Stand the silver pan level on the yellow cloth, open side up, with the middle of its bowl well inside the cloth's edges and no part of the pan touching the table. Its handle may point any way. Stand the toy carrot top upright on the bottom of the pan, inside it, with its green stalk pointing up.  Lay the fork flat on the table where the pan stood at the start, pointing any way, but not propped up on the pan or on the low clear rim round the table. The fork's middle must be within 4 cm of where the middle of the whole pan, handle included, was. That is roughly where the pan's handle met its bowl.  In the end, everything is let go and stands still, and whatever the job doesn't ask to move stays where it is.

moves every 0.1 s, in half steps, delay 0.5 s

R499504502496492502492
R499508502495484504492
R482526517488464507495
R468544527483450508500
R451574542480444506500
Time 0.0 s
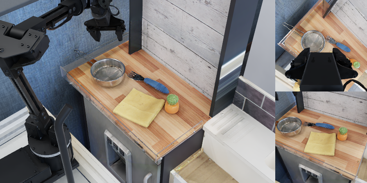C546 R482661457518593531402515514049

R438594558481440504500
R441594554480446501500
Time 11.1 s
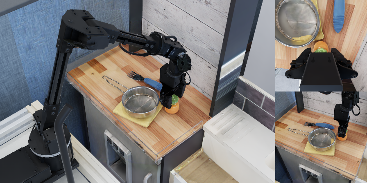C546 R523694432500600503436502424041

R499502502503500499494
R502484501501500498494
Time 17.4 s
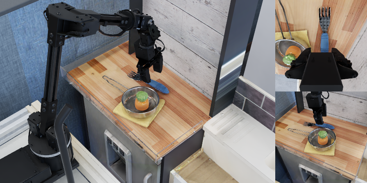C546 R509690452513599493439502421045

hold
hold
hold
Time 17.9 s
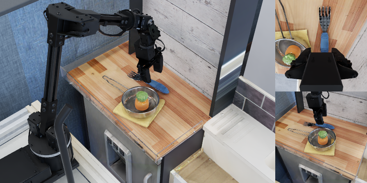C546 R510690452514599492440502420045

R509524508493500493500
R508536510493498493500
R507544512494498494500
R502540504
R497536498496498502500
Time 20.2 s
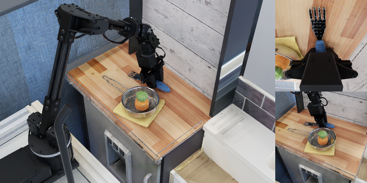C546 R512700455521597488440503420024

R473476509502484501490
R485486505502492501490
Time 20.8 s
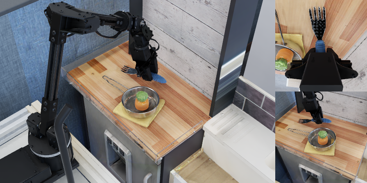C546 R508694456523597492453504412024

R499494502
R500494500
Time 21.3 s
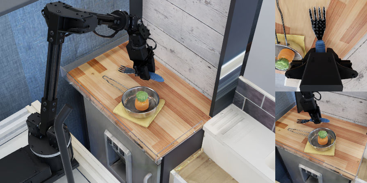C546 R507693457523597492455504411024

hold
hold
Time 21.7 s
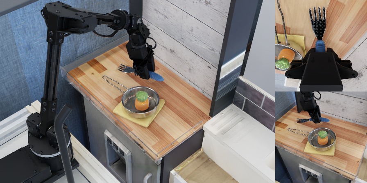C546 R506693457523597493454504411024

R466496523501462498490
R440496537501446498490
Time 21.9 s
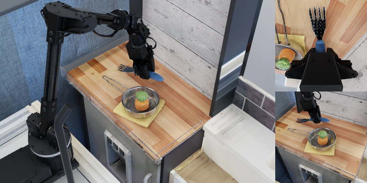C546 R506693457523597492454504411024

R408496557501440498490
R390494569504442498490
R396498568503444499490
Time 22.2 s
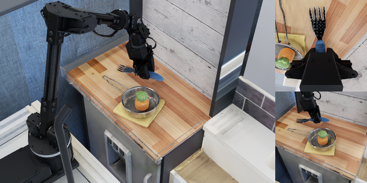C546 R506692457523597493458503409024

R406504563503444499490
R448524535503466499490
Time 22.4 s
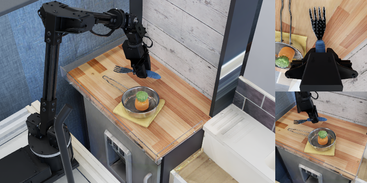C546 R502692458523597494471501404024

R476542511500484500490
R496544499498494499490
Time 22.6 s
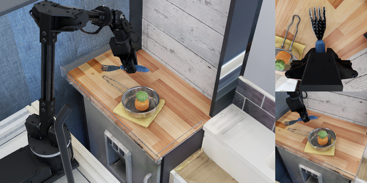C546 R492692464523597499490501400024

R501536498
R504528498
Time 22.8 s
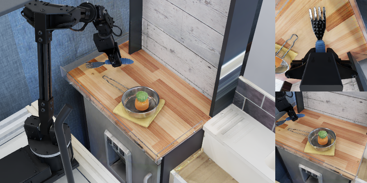C546 R481691470523597503510501401024

R504522501
R504520501
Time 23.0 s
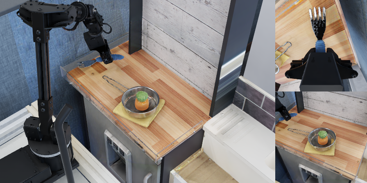C546 R476692473523597507520503402024

R504518501
R504516498499500497519
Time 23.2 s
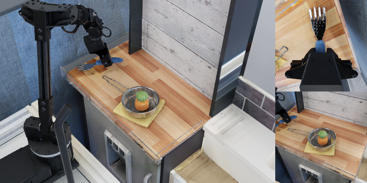C546 R476696473522597508522503402024

R503512499499500497519
R503510499500498500513
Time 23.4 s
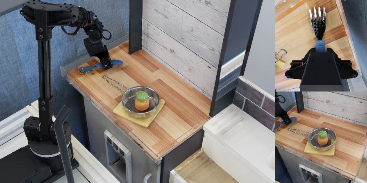C546 R476698473522597508522503402024

R503508499
R502508501
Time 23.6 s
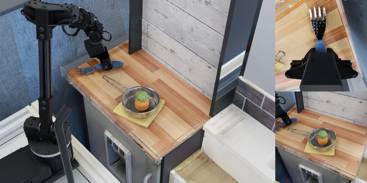C546 R476699473522597508522503402024

R502508501
R504506501
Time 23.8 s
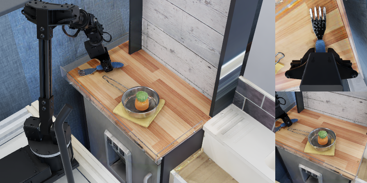C546 R476700473522597507521502402034

R503504499
hold
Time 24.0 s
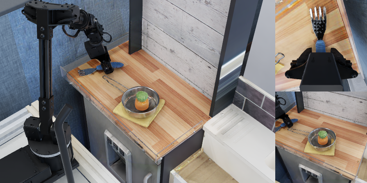C546 R476700473522597507521502402041

hold
R501482503
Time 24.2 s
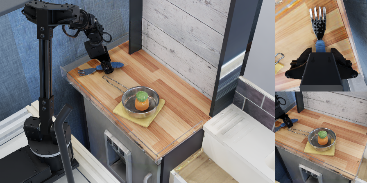C546 R476700473522597507521502402041

R500460507503500499500
R500436507
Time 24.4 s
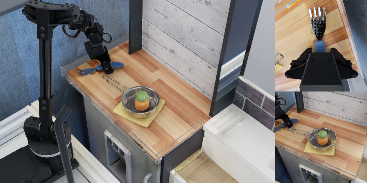C546 R476701473522597508522503402041

R501416503
R494412501504502501508
R488418497504502501508
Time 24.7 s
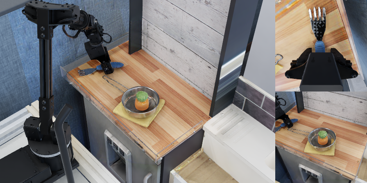C546 R476701473522597508522503403041

R485444490502502501505
R484464487501502503500
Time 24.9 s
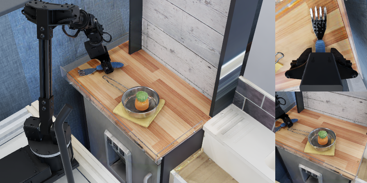C546 R476699473523597507523502403041

R485482490
R491490496
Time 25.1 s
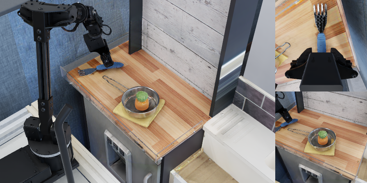C546 R476691473523597507523502403043

R493494500
R494494501
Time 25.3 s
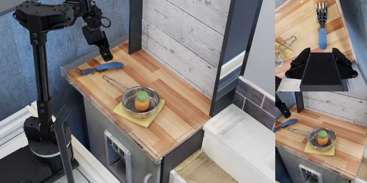C546 R476685472523597507522502402048

R493494500
R496496499
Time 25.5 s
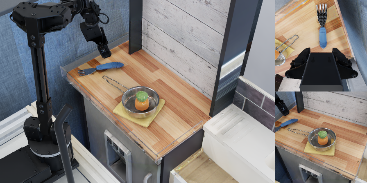C546 R475682471523597508522503402048

R497496501
hold
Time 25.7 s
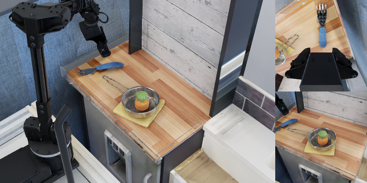C546 R475681471523597508522503403048

hold
hold
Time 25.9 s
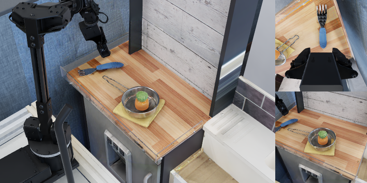C546 R474681471523597508522503402048

hold
hold
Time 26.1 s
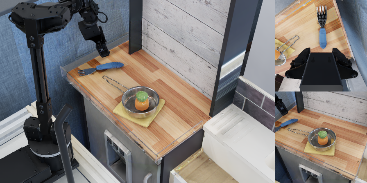C546 R474681471523597508522503402048

hold
hold
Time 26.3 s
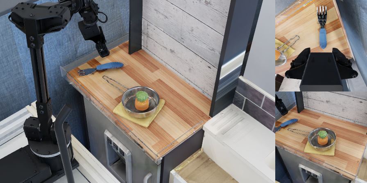C546 R474681471522597508522503402048

hold
hold
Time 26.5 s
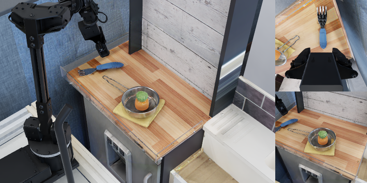C546 R474681471522597508522503402048

hold
hold
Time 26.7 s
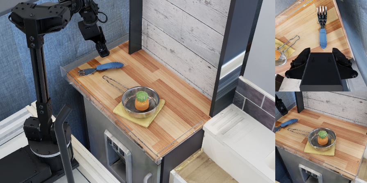C546 R474681471522597508522503402048

hold
hold
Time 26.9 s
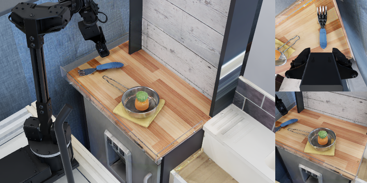C546 R474681471522597508522503402048

done
